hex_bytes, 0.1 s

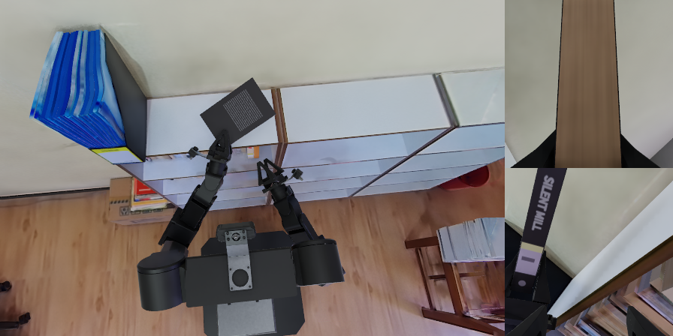R 31 910 317, -50 -23 84, 45 76 47, 52. L -96 828 394, 25 -46 85, -7 -89 -46, 27. Camera 1212, -1 95 31, 100 1 0

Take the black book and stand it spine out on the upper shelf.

84679A8948487EE8C77B2800800800800800800FFF
